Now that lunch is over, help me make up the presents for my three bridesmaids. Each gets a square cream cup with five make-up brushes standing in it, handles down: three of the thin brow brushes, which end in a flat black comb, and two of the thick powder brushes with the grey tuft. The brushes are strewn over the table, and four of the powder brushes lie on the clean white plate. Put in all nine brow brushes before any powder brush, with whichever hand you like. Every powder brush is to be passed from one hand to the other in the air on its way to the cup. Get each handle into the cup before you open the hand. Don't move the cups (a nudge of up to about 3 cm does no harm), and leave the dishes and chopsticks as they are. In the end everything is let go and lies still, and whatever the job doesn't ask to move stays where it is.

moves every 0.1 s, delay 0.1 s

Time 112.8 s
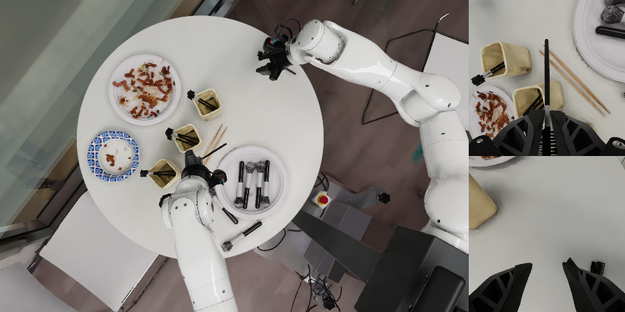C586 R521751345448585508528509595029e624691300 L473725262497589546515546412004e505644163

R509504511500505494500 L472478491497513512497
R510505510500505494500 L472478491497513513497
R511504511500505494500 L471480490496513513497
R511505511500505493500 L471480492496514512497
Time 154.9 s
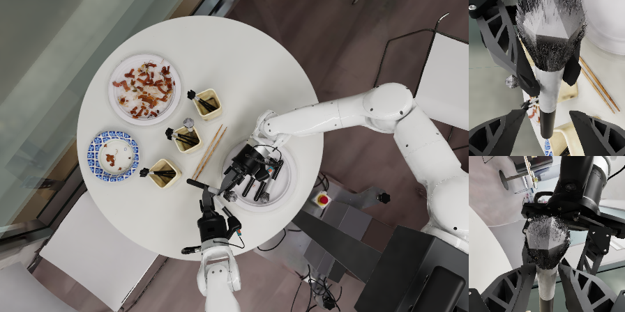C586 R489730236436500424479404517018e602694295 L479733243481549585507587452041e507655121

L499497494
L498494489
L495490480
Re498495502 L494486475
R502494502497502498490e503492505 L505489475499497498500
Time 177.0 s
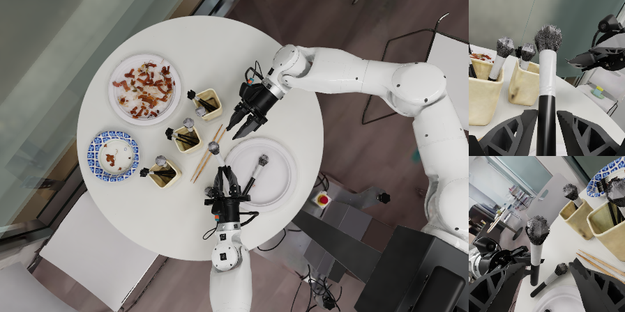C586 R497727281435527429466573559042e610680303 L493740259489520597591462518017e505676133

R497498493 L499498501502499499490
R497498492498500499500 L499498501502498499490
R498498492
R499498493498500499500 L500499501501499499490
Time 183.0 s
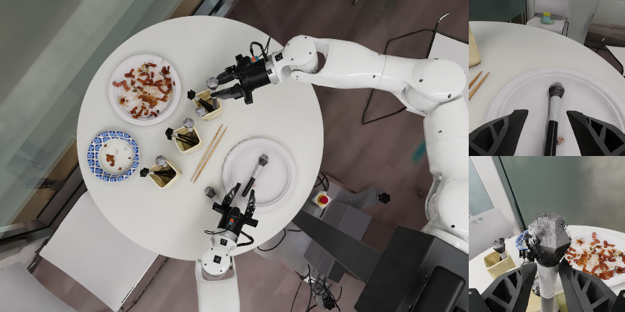C586 R482713314408531478484521596018e618677304 L511752243534552579593496463036e504666133

R492492513507504504490 L503508499495508505500
R493491510505503503490 L503506501496507504500
R495493507503503502490 L502507500498504503500
R497495504503502502490 L503508499499503502500
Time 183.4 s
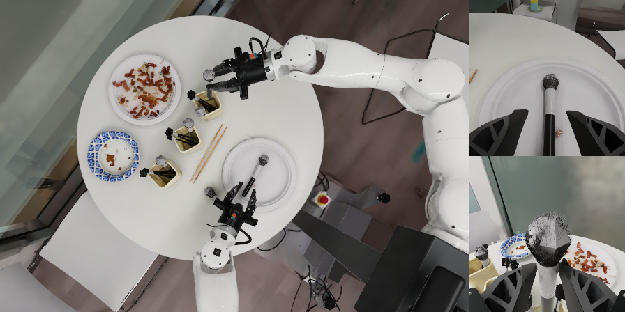C586 R480711319405529485489513599018e617677304 L513755243538558572589499455036e503665137

R498497501 L503508499
R498498500 L502508500499502501500
R498498501501501501490 L502508500
R498497501502501501490 L502506500499502501500e500505501
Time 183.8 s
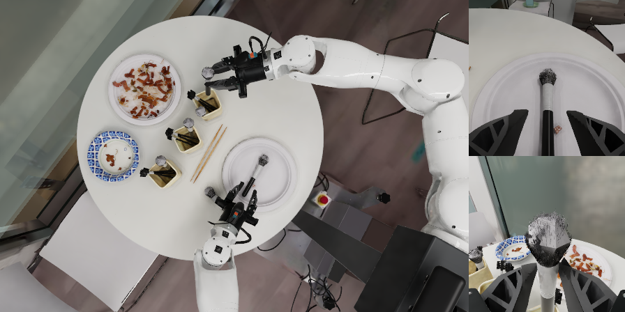C586 R479710319405528487490511599018e617677304 L514757243539559571588499453036e503666138

R498497500 L502507499
R498497500 L501504500
R499498500e500504499 L500502500
Re501505499
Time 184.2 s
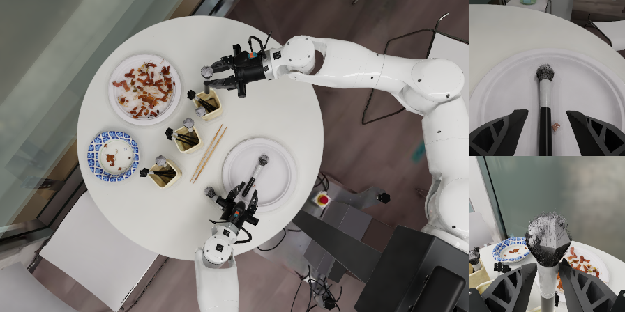C586 R479709320405528488490509599018e617677304 L515759242539560570587499452036e503667139

hold
hold
hold
hold
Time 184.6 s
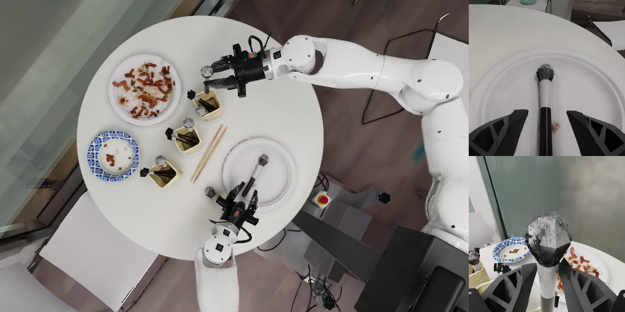C586 R479709319405528488490509599018e617678304 L515759242539560570587499452036e503668139

hold
R500508500501500501490 L502507503500501501500
R499517500 L504514506
R500529501 L506521508
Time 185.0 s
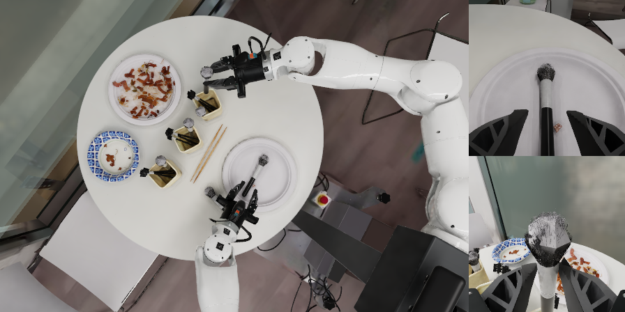C586 R478712319404526488490508599018e616680303 L516762244539560570587500451036e503669141

R501536501 L505525509
R502530501 L504519506
R502530501 L503515505
R500532501 L502514506
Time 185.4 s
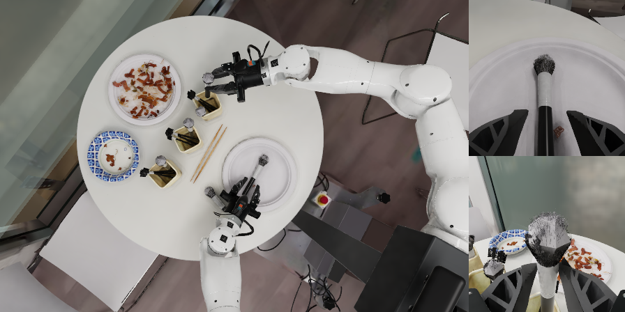C586 R478723319404526488490508599018e614684302 L517770247539560570587500451036e503674146

R501532500 L503512505
R502531501 L502509504
R501533502e492519491 L501508504
R502528501e495517492 L501506502
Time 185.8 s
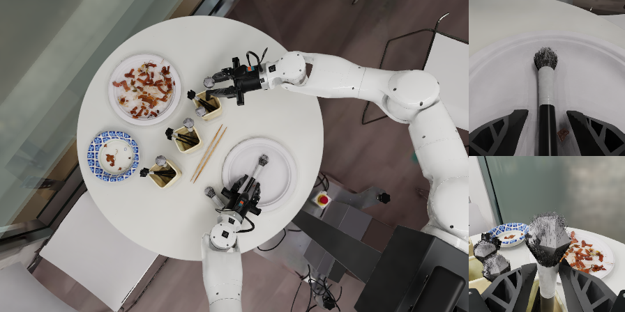C586 R478737319405527487489508599018e610689300 L518774249539560570587500451036e504677149

R501519503 L500505501
R500517504 L501504502
R501517501 L501502501500500500464
R502512501 L500500501500500500464
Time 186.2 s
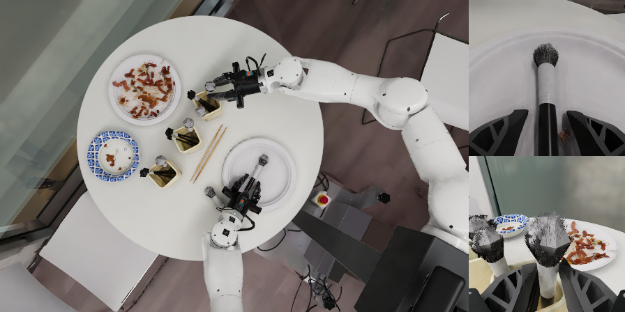C586 R478744319404527488490509599018e608693297 L519776249539560570587500451021e504679150

R501505501500501500525 L499500500500500500479
R500503500500501499525 L500500500500500500484
R500501500500500499519 L500500500500500500484
L501500500500500500484
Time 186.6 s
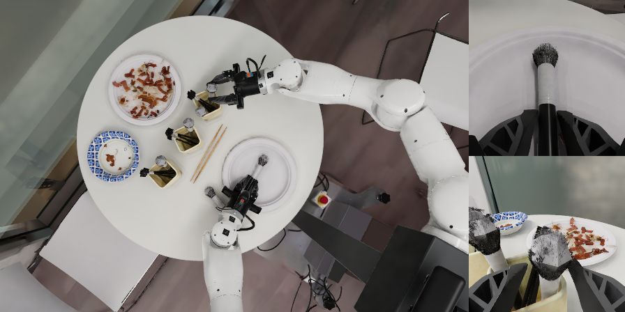C586 R478745319404527488490509599041e607694297 L518776249539560570587500451017e504678150

L500493500
R501501501 L500487500
R508499501 L497481502
R515497501 L496479503
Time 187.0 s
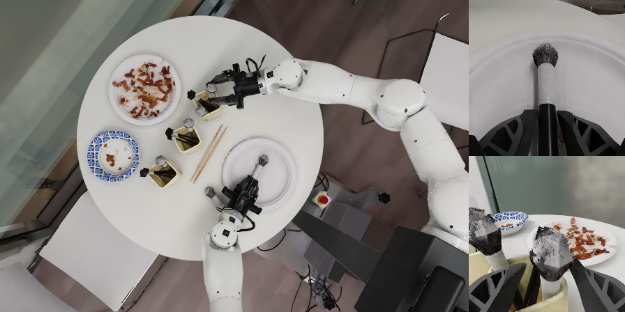C586 R479744320404527488490509599041e610693298 L518772249539560569587500451017e504676148

R523494497 L494478503502498499490
R528490492 L493478503503496498490e500497485
R527488486497498500500 L492480504504494496490e501502483
R524487481494496498500 L492480506507492494490
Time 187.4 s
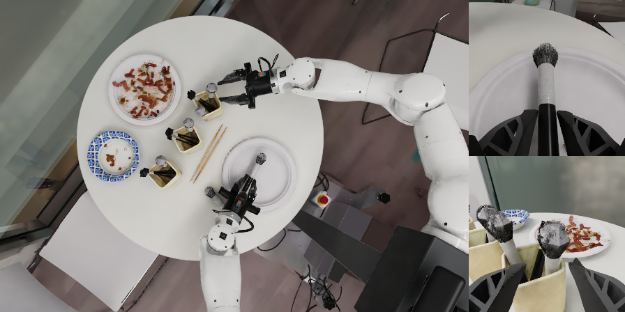C586 R490741318405528488490510599041e620689300 L515763251537557574590500455017e503674144

R519486477491494496500 L492482505508490493490
R515485476490493496500 L490483505509489493490
R509485475489492496500e510496500 L489483506510488492490
R507485475489492496500e506498500 L488484506509488492490
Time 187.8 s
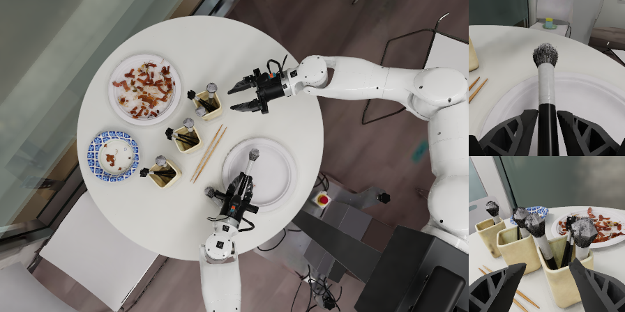C586 R498737308409532474482525595041e627685302 L510756253529542586595495470017e504677138

R505485477489493496500 L488485505509488492490
R504488477489493495500 L487485506510487492490
R501487478489493496500 L487487506510487492490
R499488479489493496500 L487486506510488492490
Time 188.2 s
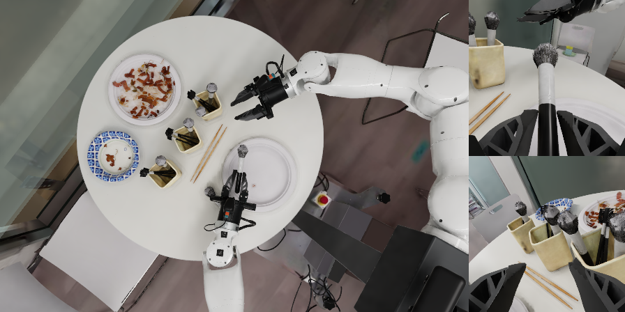C586 R500733298415534459475542587041e627685302 L505750256516527595598487487017e506681134

R498490480489493495505 L486486506510488491490
R498490482490493495505 L485487506510488491490
R497491483489493496500 L485488506510487492490
R497493484489493496500 L485488506509487492490
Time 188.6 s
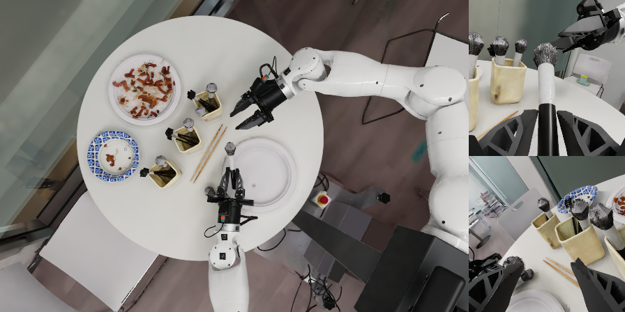C586 R499729290423532445469558576045e623685302 L498744258500511599597476503017e508686133

R497495485489493495500 L488488506509488492490
R497494487489493495500 L489488506510489492490
R497495488490494495500 L492490505509490493490
R496496489492495496500 L492493504507490494490
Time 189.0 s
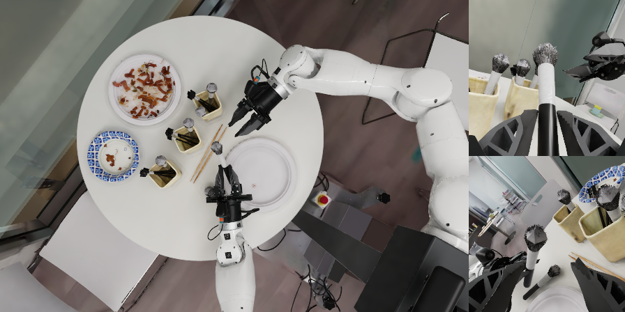C586 R499727283432528432467571562046e616686301 L493739260484498599593465514017e510691133

R495497489495497498500 L496495502505494496490e507512498
R495499491 L501497502503498498490e506510497
R497499492498499499500e498506497 L499499500501498498490
R497498492e497507497 L498499500
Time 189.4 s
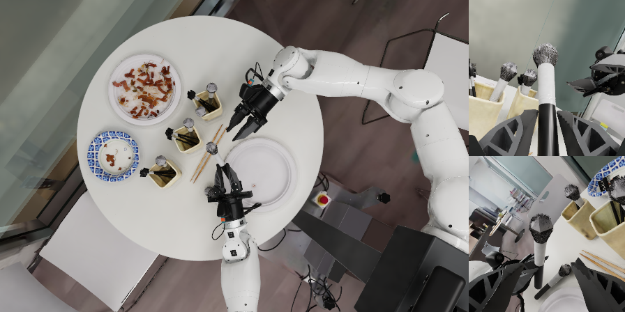C586 R497727279435527429468575558046e613687301 L491738261477494597590460518017e512695133

R496497494 L500499500501499499490
R497498495499500500500 L499499500
R498498492 L499499500501499499490
R498498493498499500500 L498499501
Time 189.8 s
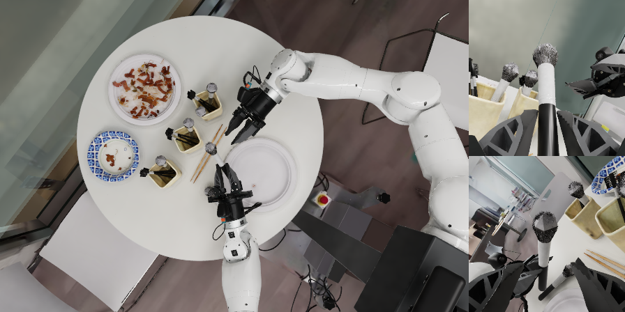C586 R496726277435526428468576557046e612689300 L491737261476493597589459519017e512695133

R499498496
Le503505498
Le503505498
hold
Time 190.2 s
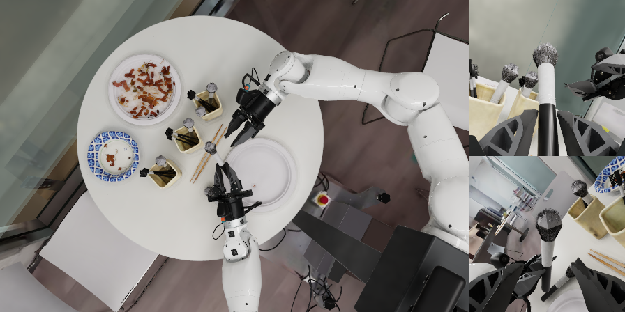C586 R496726276436525428467577555046e612689300 L491737262476493597589459519017e513696133

hold
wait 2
R494501494
R489503489
R484506481
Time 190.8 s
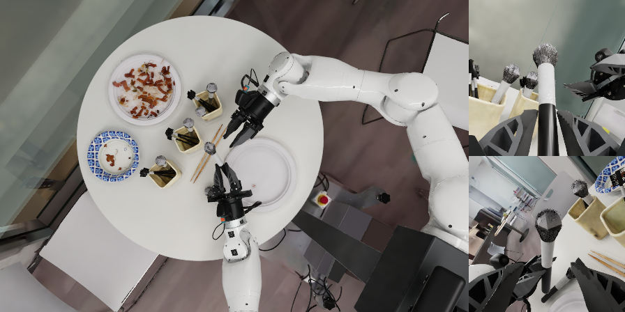C586 R494727274436525427467577555046e610690299 L491737261476493597589459519017e513696133

R480508478
R483508479
R486506485
R491505491500500500488
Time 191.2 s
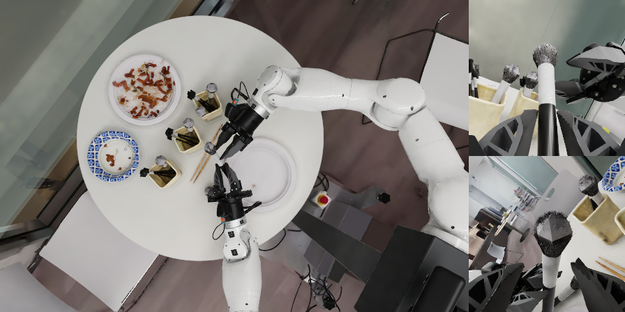C586 R487729266436525427467577555046e605693297 L491737261476493597589459519017e513697133

R494503493500500500488
R497502498501501500460 Le504505497
R499501500500500500465 Le504505497
R501500499500500500481
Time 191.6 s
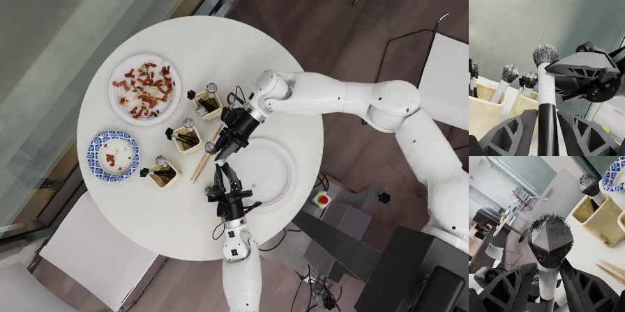C586 R485730264436525428467577555018e603694296 L491737261476493597589459519017e514697132

R501500500500500500483
R501500499500500500483
R501500499500500500483
R500500499 L499500500500499500526
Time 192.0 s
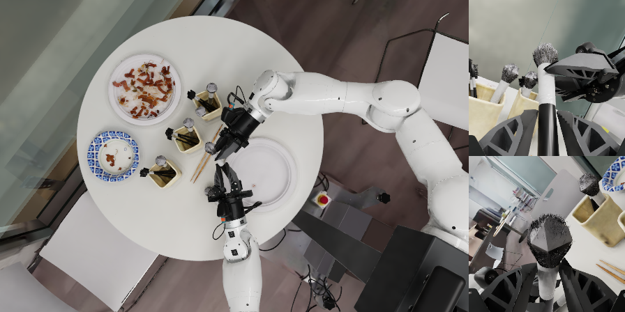C586 R485730264435525428468576556018e603694296 L491737261476493597589459519017e514697132

L499500500500499500526
L500499500500500500519
L502499500
L502500500
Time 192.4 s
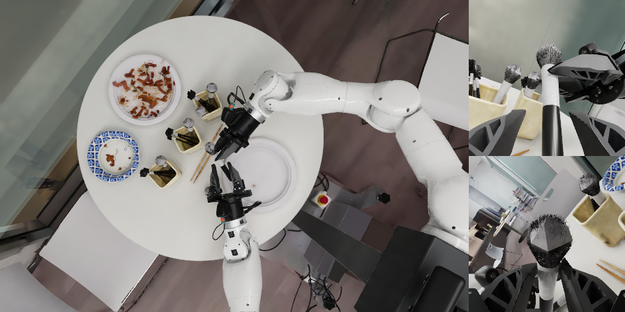C586 R485730264436525428467576556018e604694296 L490737261475493597589459520041e514697131

L502500500
L502497494
L501494489
L499491480
L500487474
